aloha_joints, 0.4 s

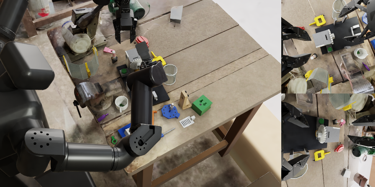R joints -67 -19 65 -87 -21 53 41, 556 92 96, 24 58 -78, 97 -16 18, 91. L joints -119 41 -126 -80 27 5 -76, 530 251 168, -5 -5 -100, -91 41 3, 46. Camera 103 -640 1211, 27 47 -84, 87 -49 0
[-2.079, 0.721, -2.192, -1.403, 0.468, 0.089, -1.323, 0.44, -1.174, -0.327, 1.136, -1.521, -0.372, 0.917, 0.718, 0.88]

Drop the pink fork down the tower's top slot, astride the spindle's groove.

[-2.099, 0.754, -2.228, -1.527, 0.535, 0.441, -1.233, 0.45, -1.177, -0.327, 1.140, -1.519, -0.374, 0.915, 0.717, 0.88]
